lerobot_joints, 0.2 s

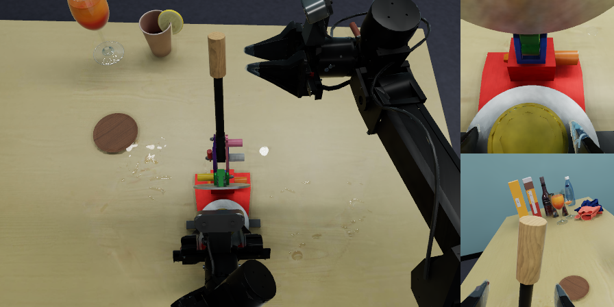R joints 10 132 122 14 -82 22, 510 -48 311, -2 100 2, 94 3 -34, 44. L joints -58 112 57 8 -48 -39, 341 4 37, 87 1 -50, 1 -100 0, 68. Camera 158 -11 746, 42 0 -91, -1 -100 0
{"right_j1.pos": 10.0, "right_j2.pos": 131.6, "right_j3.pos": 121.7, "right_j4.pos": 13.8, "right_j5.pos": -81.9, "right_j6.pos": 22.3, "right_grip.pos": 51, "left_j1.pos": -57.8, "left_j2.pos": 111.8, "left_j3.pos": 57.0, "left_j4.pos": 7.8, "left_j5.pos": -48.1, "left_j6.pos": -39.1, "left_grip.pos": 77}

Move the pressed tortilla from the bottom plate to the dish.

{"right_j1.pos": 10.0, "right_j2.pos": 131.6, "right_j3.pos": 121.7, "right_j4.pos": 13.8, "right_j5.pos": -81.9, "right_j6.pos": 22.3, "right_grip.pos": 52, "left_j1.pos": -58.0, "left_j2.pos": 112.0, "left_j3.pos": 57.3, "left_j4.pos": 7.5, "left_j5.pos": -48.2, "left_j6.pos": -39.4, "left_grip.pos": 63}
